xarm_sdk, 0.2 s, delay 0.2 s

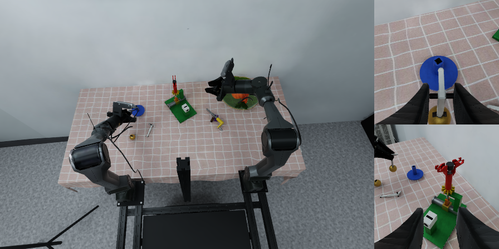R 373 -127 284, 40 80 -44, 89 -45 -1, 32. L 373 287 127, 74 -22 -63, -31 -95 -3, 21. Camera -187 8 1011, 46 -2 -89, -8 -100 -2
right.set_servo_cartesian([373.3, -126.8, 283.9, -179.1, -63.9, 62.4])
right.set_gripper_position(269)
left.set_servo_cartesian([373.1, 286.7, 127.2, -177.1, -50.7, -20.4])
left.set_gripper_position(182)

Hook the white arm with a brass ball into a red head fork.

right.set_servo_cartesian([372.4, -126.8, 287.7, -179.4, -65.2, 63.5])
right.set_gripper_position(274)
left.set_servo_cartesian([409.9, 236.1, 133.7, -172.4, -46.5, -19.0])
left.set_gripper_position(0)
